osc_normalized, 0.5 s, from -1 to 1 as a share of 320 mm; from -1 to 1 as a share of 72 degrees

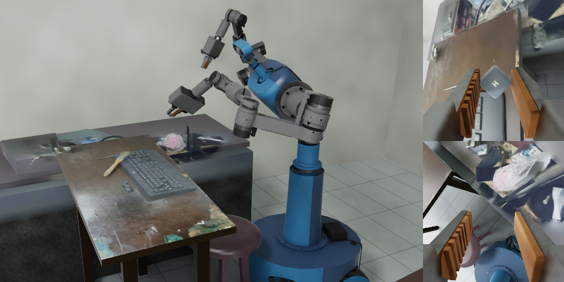R 402 -485 310, 46 1 -89, -54 -79 -29, 30. L 622 -114 176, 57 -51 -64, -82 -25 -52, 21. Base. Camera 847 1919 784, -18 -92 -34, -98 20 0

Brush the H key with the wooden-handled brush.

[-0.002, -0.001, 0.000, 0.000, 0.000, 0.000, 0.18, 0.309, 0.641, -0.189, 0.045, 0.294, 0.406, 0.48, 0.000, -0.001, -0.002]
